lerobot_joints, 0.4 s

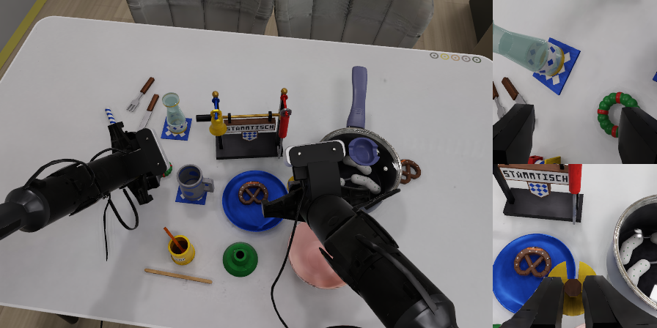R joints 33 92 -63 -27 24 36, 387 -89 166, 66 21 -72, 30 -95 -1, 11. L joints -8 108 -57 48 -5 9, 465 207 71, 71 -16 -69, -68 -43 -60, 55. Camera 116 -37 698, 49 7 -87, 14 -99 0
{"right_j1.pos": 32.9, "right_j2.pos": 91.9, "right_j3.pos": -62.6, "right_j4.pos": -26.5, "right_j5.pos": 24.2, "right_j6.pos": 35.9, "right_grip.pos": 14, "left_j1.pos": -7.7, "left_j2.pos": 107.6, "left_j3.pos": -56.7, "left_j4.pos": 48.0, "left_j5.pos": -4.8, "left_j6.pos": 9.4, "left_grip.pos": 68}

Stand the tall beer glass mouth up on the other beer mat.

{"right_j1.pos": 32.9, "right_j2.pos": 91.9, "right_j3.pos": -62.6, "right_j4.pos": -26.5, "right_j5.pos": 24.2, "right_j6.pos": 35.9, "right_grip.pos": 0, "left_j1.pos": -1.0, "left_j2.pos": 113.4, "left_j3.pos": -62.0, "left_j4.pos": 60.7, "left_j5.pos": -19.1, "left_j6.pos": -16.9, "left_grip.pos": 82}
